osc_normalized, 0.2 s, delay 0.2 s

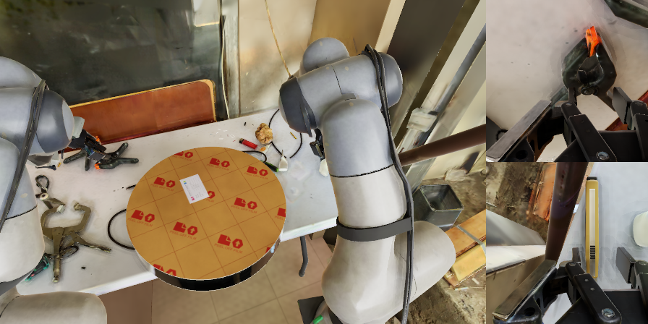R 551 -463 25, -32 -17 -93, -48 88 0, 44. L 678 346 59, 22 -43 -87, 91 42 3, 43. Camera -187 -10 865, 67 -12 -73, -17 -99 0

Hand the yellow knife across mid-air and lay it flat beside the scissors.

[0.000, 0.000, 0.000, 0.000, 0.000, 0.000, 0.00, -0.052, -0.098, 0.105, 0.002, 0.004, 0.022, 0.05]
